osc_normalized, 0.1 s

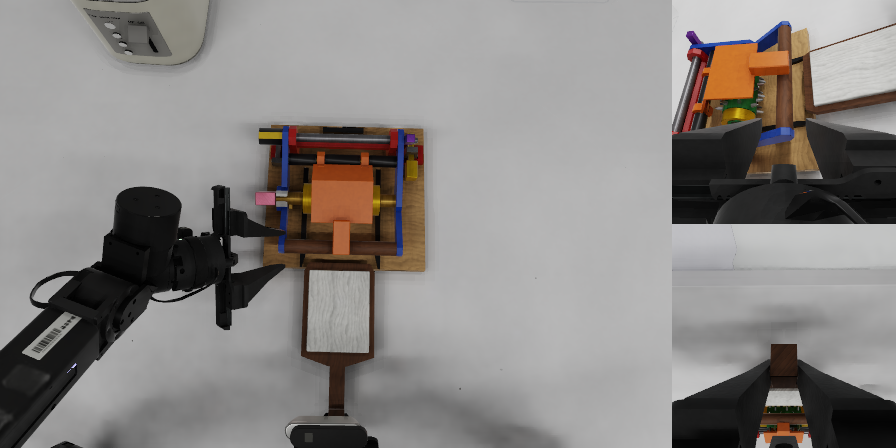R 79 -1 42, 56 0 -83, 1 100 0, 20. L 289 79 84, 26 -77 -59, -91 0 -40, 40. Camera 160 5 759, 24 0 -97, 2 -100 0

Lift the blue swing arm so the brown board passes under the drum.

[0.000, 0.000, 0.000, -0.001, 0.000, 0.003, 1.00, 0.012, -0.028, -0.019, 0.000, 0.000, 0.000, 0.08]
